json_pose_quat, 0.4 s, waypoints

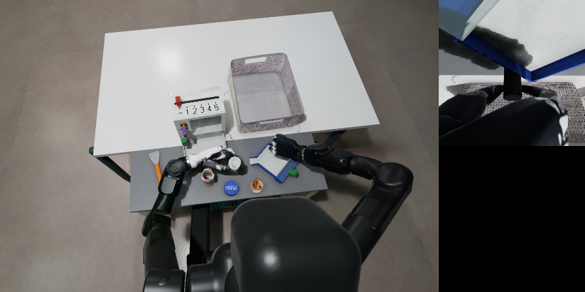R 491 -205 56, 60 2 -80, -4 100 0, 23, tips -15 83 173, -17 131 182, -23 96 122, -42 99 120, -60 102 115. L 379 0 164, -58 -81 6, 80 -56 21, 40, tips -4 93 170, -6 150 180, 4 105 117, 24 109 118, 42 111 116. Camera 63 58 1043, 40 -1 -91, -8 -100 -2
{"right": {"position": [0.491, -0.205, 0.056], "rotation": [0.315, -0.018, 0.949, 0.004], "gripper": 0.023, "thumb": [-0.015, 0.083, 0.173], "index": [-0.017, 0.131, 0.182], "middle": [-0.023, 0.096, 0.122], "ring": [-0.042, 0.099, 0.120], "little": [-0.060, 0.102, 0.115]}, "left": {"position": [0.379, 0.000, 0.164], "rotation": [0.398, 0.639, 0.246, -0.610], "gripper": 0.040, "thumb": [-0.004, 0.093, 0.170], "index": [-0.006, 0.150, 0.180], "middle": [0.004, 0.105, 0.117], "ring": [0.024, 0.109, 0.118], "little": [0.042, 0.111, 0.116]}}

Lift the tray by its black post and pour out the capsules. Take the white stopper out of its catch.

{"right": {"position": [0.491, -0.205, 0.055], "rotation": [0.316, -0.018, 0.949, 0.005], "gripper": 0.053, "thumb": [-0.015, 0.076, 0.174], "index": [-0.017, 0.141, 0.184]}, "left": {"position": [0.378, -0.002, 0.164], "rotation": [0.398, 0.642, 0.245, -0.608], "gripper": 0.000}}
